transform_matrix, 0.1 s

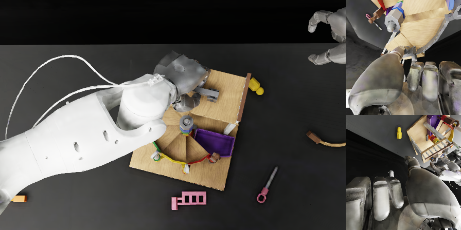R 583 -269 250, 2 26 -97, -100 6 0, 53, tips -55 -63 199, -52 -127 199, -26 -77 96, -8 -80 90, 10 -86 79. L 486 -21 203, 0 -26 -97, 98 -20 5, 10, tips -43 86 190, -42 103 190, -25 79 99, -6 81 93, 14 87 84. Camera 260 33 1030, 20 0 -98, 2 -100 0
right matrix: -0.055 -0.998 0.017 0.583 -0.964 0.058 0.259 -0.269 -0.259 -0.002 -0.966 0.250; gripper: 0.053; thumb: -0.055 -0.063 0.199; index: -0.052 -0.127 0.199; middle: -0.026 -0.077 0.096; ring: -0.008 -0.080 0.090; little: 0.010 -0.086 0.079
left matrix: 0.211 0.978 -0.004 0.486 0.944 -0.204 -0.259 -0.021 -0.254 0.051 -0.966 0.203; gripper: 0.010; thumb: -0.043 0.086 0.190; index: -0.042 0.103 0.190; middle: -0.025 0.079 0.099; ring: -0.006 0.081 0.093; little: 0.014 0.087 0.084

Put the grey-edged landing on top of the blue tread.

right matrix: -0.054 -0.998 0.016 0.583 -0.964 0.056 0.259 -0.269 -0.260 -0.002 -0.966 0.250; gripper: 0.055; thumb: -0.055 -0.064 0.199; index: -0.052 -0.126 0.199
left matrix: 0.214 0.977 -0.011 0.484 0.943 -0.210 -0.257 -0.021 -0.254 0.045 -0.966 0.199; gripper: 0.000
